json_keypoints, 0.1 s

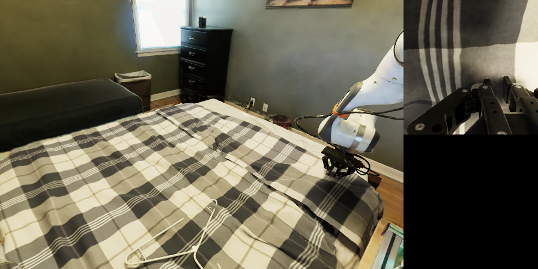R 317 -391 95, 1 1 -100, 100 -1 1, 18. Camera 189 540 721, 65 -56 -52, -63 -77 4
{"arm": {"points": [315.0, -391.7, 215.3, 297.9, -390.6, 95.0, 335.5, -390.9, 95.6]}}

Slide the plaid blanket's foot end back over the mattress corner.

{"arm": {"points": [316.2, -463.7, 207.3, 306.1, -463.8, 87.3, 326.5, -463.8, 87.3]}}
